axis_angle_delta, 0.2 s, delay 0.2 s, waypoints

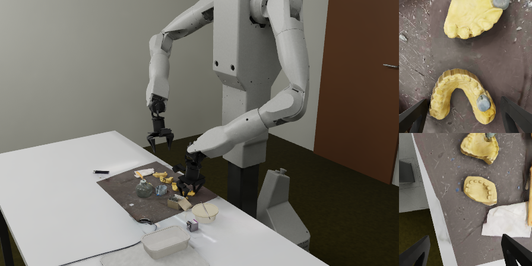R 380 -169 118, 4 27 -96, 99 -15 0, 74. L 412 125 13, 5 -18 -98, -98 -21 -1, 74. Base. Head 0 57. Camera 1298 1519 901, -53 -78 -34, -83 56 0

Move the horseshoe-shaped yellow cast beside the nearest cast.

right position: 0.0 0.0 0.0; rotation: 0.17 -0.39 0.91 0.2; gripper: 7.4
left position: -0.5 0.0 2.1; rotation: -0.40 0.44 0.80 0.2; gripper: 7.8
base: 0.0 0.1 0.0
head: 0.0 0.2
